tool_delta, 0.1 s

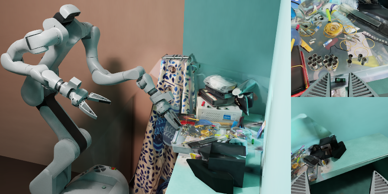R -219 615 1504, 87 38 -31, -43 28 -86, 119. L 194 826 1765, 60 75 -29, -45 0 -89, 35. Camera 916, 0 34 94, 100 0 0

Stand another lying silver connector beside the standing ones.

L498501509500500499501
